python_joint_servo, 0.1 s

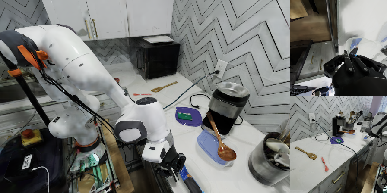R joints -50 -14 -6 -154 -30 165 71, 291 -412 63, 14 -43 -89, 97 -13 22, 6. Camera 100 -542 611, 36 72 -59, 89 -46 -2
arm.servo_j([-0.878, -0.246, -0.102, -2.688, -0.521, 2.881, 1.247])
arm.gripper.move(0.006)

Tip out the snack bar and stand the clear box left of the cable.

arm.servo_j([-0.731, -0.345, -0.203, -2.608, -0.251, 2.627, 1.017])
arm.gripper.move(0.000)
